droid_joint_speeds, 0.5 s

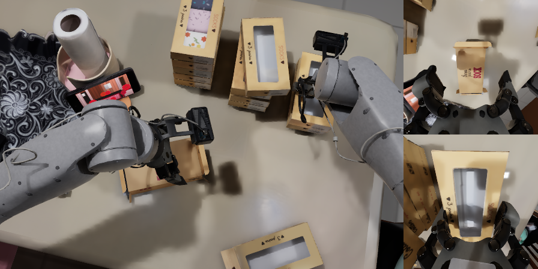R joints -8 -68 -4 -52 2 31 51, 600 -188 57, 33 -1 -94, 2 -100 2, 107. L joints 52 -51 -43 -112 38 -14 -78, 365 100 111, 16 -35 -92, -90 -44 1, 121. Camera 227 14 884, 24 5 -97, 22 -98 0

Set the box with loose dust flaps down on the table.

[0.00, 0.00, 0.00, 0.00, 0.00, 0.00, 0.00, 0.16, -0.13, 0.10, 0.17, 0.00, -0.07, 0.06, 0.06, 0.00]
